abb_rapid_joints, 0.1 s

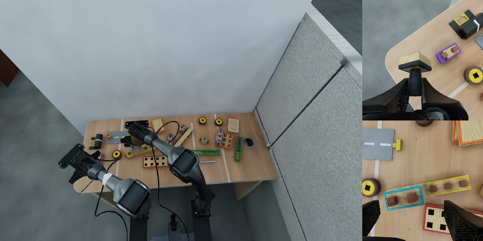R joints 48 108 -91 -4 64 45, 292 164 132, 22 16 -96, 12 -98 -14, 84. L joints 53 70 -54 1 55 -1, 154 386 164, 22 33 -92, 83 -55 0, 17. Camera -173 -37 1026, 56 -3 -83, -4 -100 0
T_ROB_R: MoveAbsJ [47.7,108.5,-91.1,-3.7,63.7,44.7], vmax, fine, tool0;
T_ROB_R: g_MoveTo 84.5;
T_ROB_L: MoveAbsJ [53.1,69.8,-53.6,0.9,55.5,-1.2], vmax, fine, tool0;
T_ROB_L: g_MoveTo 16.9;

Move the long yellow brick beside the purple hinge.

T_ROB_R: MoveAbsJ [37.6,105.7,-87.6,9.8,63.6,56.5], vmax, fine, tool0;
T_ROB_R: g_MoveTo 85.4;
T_ROB_L: g_MoveTo 0.0;
